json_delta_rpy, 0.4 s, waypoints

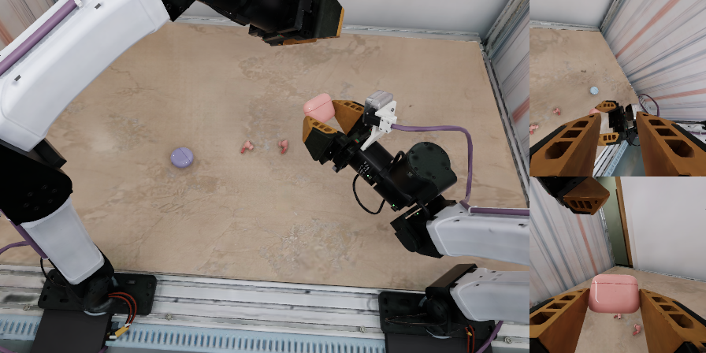R 269 -72 228, 69 71 12, 72 -66 -23, 60. L 299 -50 367, 25 -78 -57, -49 -61 62, 38. Camera -125 8 716, 48 1 -87, 6 -100 2

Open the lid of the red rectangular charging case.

{"right": {"position": {"x": -7.1, "y": -13.4, "z": 40.0}, "rotation": {"roll": 3.6, "pitch": -10.0, "yaw": 0.0}, "grip": 0.61}, "left": {"position": {"x": -9.6, "y": -16.3, "z": -19.2}, "rotation": {"roll": 1.7, "pitch": 4.8, "yaw": -0.6}}}
